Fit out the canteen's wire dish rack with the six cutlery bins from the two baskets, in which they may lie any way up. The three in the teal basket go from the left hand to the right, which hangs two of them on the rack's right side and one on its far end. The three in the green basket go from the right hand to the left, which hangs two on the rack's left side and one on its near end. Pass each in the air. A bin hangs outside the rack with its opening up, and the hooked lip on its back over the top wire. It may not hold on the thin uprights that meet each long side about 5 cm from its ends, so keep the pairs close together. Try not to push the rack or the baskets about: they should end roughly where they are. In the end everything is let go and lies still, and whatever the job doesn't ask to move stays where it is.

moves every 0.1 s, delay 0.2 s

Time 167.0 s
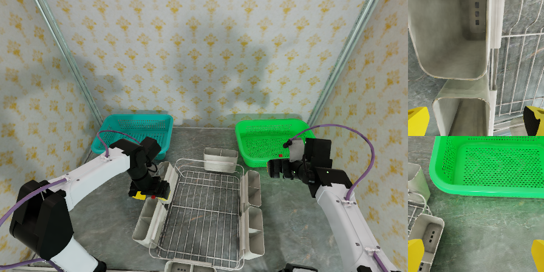C546 R570650359495570571600499509092 L454670337519598491597479486081

L494478496506499497500
L495481497506500497500
L495481498506500497500
L495480498507500497500
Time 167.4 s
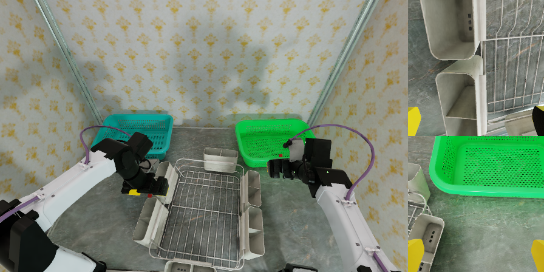C546 R570650359495570571600499509092 L453662336524597501596476484092

L496479498507500497500
L496481498507500497500
L496483498506500497500
L496483498506500497500
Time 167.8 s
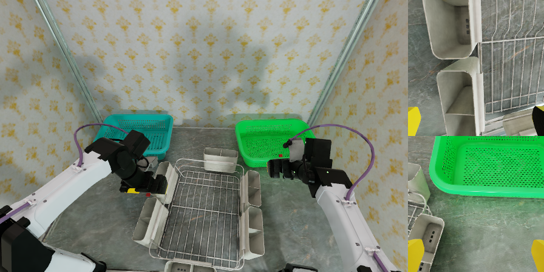C546 R570650359495570571600499509092 L453658336526596505595475483092

L496482499506500497500
L496485499506500497500
L496488498504500498500
L496491498503500498500
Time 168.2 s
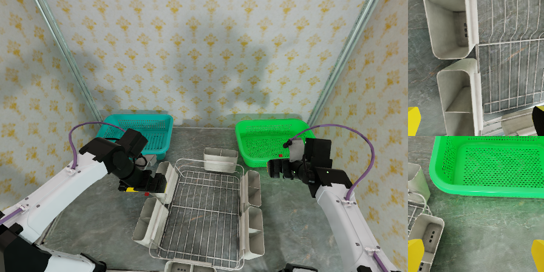C546 R570650359495570571600499509092 L453655336528596509595474482092

L496492499503500499500
L496492499503500499500
L496493499503500499500
L496493499503500499500
L498495499
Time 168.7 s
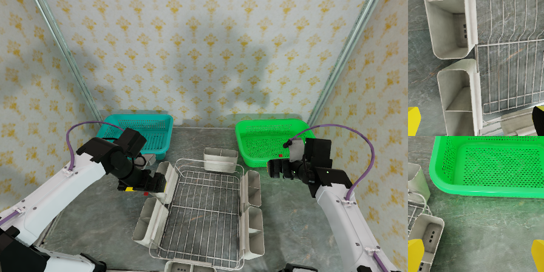C546 R570650359495570571600499509092 L453654336529595510595473482092

L499498499
hold
hold
hold
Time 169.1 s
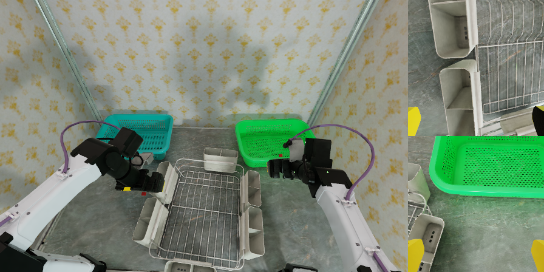C546 R570650359495570571600499509092 L452652335529595512594473481092

hold
hold
hold
hold
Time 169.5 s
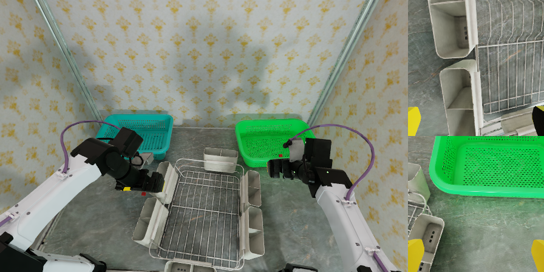C546 R570650359495570571600499509092 L452652335529595512594473481092

hold
hold
hold
hold
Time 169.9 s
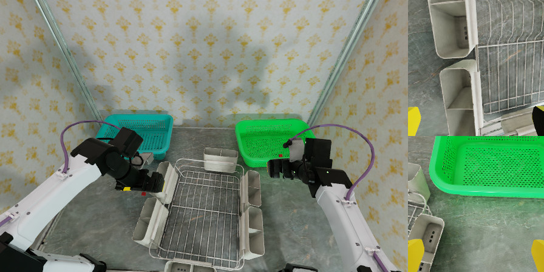C546 R570650359495570571600499509092 L452652335529595512594473481092

hold
hold
hold
hold
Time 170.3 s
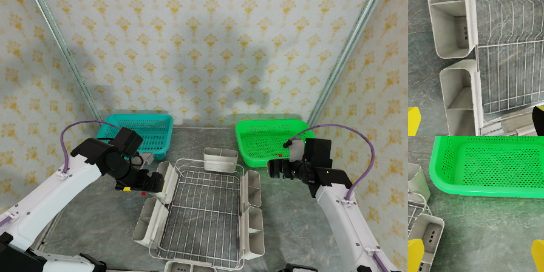C546 R570650359495570571600499509092 L452652335529595512594473481092

done
